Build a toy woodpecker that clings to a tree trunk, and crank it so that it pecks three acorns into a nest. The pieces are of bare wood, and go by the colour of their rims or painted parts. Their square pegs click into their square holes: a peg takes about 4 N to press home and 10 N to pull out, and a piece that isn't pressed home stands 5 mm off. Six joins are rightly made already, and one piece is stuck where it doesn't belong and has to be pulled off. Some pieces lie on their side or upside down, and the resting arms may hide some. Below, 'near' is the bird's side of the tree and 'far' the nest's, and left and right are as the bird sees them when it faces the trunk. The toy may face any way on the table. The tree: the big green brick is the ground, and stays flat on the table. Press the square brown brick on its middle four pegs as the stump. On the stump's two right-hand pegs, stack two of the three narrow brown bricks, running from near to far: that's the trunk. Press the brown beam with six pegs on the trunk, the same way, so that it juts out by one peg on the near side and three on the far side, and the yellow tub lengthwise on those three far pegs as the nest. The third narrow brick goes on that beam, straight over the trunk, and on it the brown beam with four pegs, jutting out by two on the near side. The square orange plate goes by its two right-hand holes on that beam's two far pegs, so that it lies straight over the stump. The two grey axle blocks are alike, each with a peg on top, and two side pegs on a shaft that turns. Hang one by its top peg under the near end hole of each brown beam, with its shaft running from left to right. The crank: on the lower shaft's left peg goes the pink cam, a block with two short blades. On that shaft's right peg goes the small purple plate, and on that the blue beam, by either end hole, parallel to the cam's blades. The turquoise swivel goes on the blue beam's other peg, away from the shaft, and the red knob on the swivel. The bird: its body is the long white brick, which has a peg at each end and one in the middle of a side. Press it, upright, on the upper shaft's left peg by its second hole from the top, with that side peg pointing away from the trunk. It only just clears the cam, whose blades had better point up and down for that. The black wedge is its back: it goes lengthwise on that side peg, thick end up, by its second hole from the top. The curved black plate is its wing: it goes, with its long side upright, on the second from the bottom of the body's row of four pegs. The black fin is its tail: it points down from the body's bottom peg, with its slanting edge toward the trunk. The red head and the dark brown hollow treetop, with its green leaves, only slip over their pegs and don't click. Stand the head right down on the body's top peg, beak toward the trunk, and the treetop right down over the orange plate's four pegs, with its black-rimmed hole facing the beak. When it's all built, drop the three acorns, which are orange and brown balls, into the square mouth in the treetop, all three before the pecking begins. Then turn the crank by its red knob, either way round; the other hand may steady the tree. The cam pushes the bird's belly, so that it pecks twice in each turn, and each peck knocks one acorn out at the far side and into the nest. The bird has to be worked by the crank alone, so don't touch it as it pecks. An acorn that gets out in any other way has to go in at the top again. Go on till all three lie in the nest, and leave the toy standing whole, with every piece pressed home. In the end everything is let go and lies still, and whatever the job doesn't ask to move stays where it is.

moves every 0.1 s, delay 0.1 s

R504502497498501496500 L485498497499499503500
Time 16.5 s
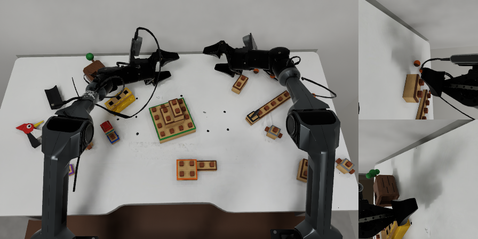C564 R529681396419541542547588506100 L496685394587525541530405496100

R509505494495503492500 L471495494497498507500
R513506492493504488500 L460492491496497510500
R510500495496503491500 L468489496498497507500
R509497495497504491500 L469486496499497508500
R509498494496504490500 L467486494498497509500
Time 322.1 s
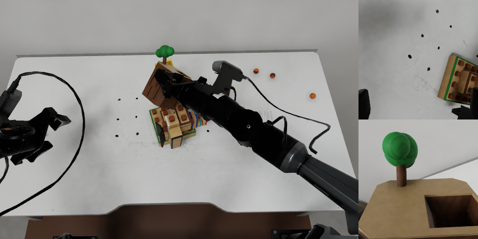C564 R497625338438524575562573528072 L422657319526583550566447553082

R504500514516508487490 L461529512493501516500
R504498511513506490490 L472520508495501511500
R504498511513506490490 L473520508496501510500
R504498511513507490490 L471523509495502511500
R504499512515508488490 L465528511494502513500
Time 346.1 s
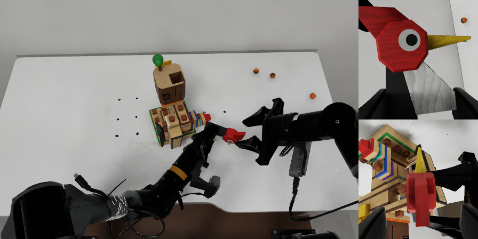C564 R540648312440577520464495407056 L526659319560509579492600494051

R496509502
R492515504499499500500
R492516504
R492513504
R492511503
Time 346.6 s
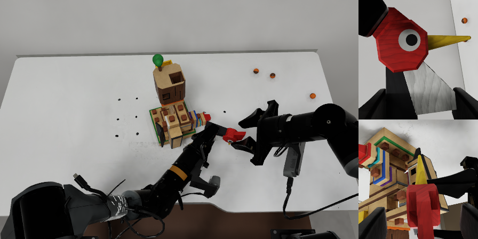C564 R538653313440578518463493407056 L526658319560509579493600495051

R492509503
R495506502
R495505502
R495506502
R494507502
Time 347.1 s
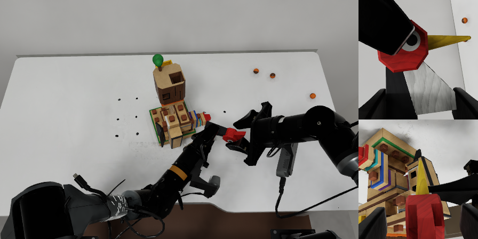C564 R536656313439577518463493407056 L526658319560509579493600495051

R495507502
R495506502
R497503501501499500460
R498501501501499500460
R500500500500499500460
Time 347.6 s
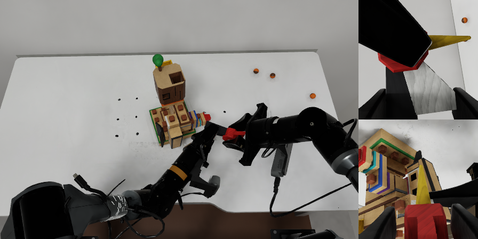C564 R534658314439577518463493407041 L526658319560509579493600495051

R500500500500499500475
R500500500500499500475
R500500500501499500475
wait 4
L501500499500500501515
L501500499500500501515
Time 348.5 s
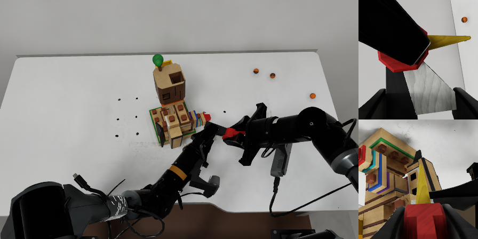C564 R533658314439577518464494407026 L525658319560509579493600495052

L501500499499501501513
hold
L501502499
L501503500
hold
